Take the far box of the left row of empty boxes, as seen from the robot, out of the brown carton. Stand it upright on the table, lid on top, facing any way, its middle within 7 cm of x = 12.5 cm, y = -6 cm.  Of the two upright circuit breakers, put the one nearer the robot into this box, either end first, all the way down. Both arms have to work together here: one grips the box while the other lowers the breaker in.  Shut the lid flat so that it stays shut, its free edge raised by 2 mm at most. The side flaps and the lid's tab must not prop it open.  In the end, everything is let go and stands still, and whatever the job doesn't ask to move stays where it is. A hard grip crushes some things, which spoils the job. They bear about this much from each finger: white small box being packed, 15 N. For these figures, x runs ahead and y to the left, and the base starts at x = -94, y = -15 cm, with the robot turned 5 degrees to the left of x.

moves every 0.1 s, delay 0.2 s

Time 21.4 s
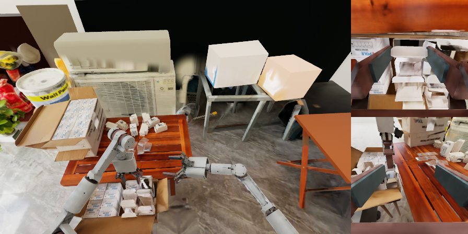C545 R485677345410535527528500596078e601655248 L446698334503599488600497504056e409649272 E500545

L499470505e495493518
L498463507
L499459507
L500468507
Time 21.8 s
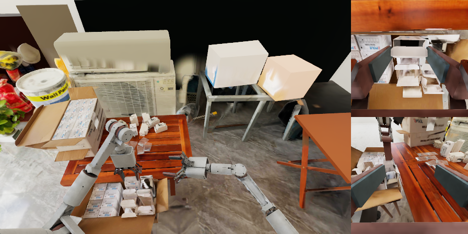C545 R485677345410535527528500596078e601655248 L446687335503599487600497504056e409647276 E500545

L500478508
R489505503500500500495 L499487513502504500500e490491517
R478509507500500500495 L498494519504509500500e483491517
R472510508500500501495 L494498533506514501500
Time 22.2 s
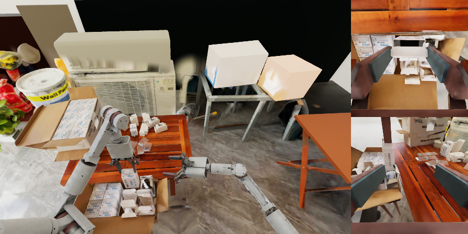C545 R484678346410535527529500596078e599655249 L446674339504599489600496501056e410642285 E500545

R471511509500500501493 L495501544508518501500
R470511509499499500493 L494502537507515501500
R470510509499499500493 L495502526505511501500
R472509508500500501493 L497507515502506501500
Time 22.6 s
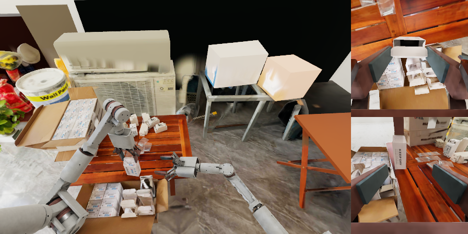C545 R472683350410535526528501596069e590654253 L445674354502600499598498479056e403638292 E500545

R475509506500500501493 L498510508501502500500
R486505503500500500493 L499513503
R496500501500500500494 L499514500
L500509499
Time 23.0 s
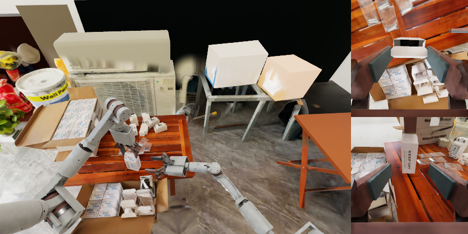C545 R463686353410534526528501596060e583653257 L444677359502600501596499473056e400636294 E500545

L500502499
hold
hold
R489504503
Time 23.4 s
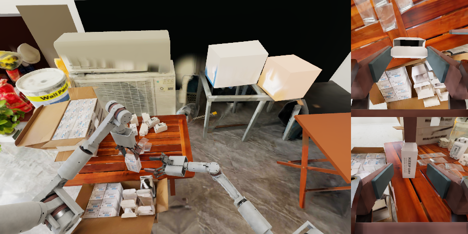C545 R463686353410534526528501596057e581653258 L444679358502600501596499473056e400637293 E500545

R479507506
R471506506500501500500
R469507507
R472506505
R475505505
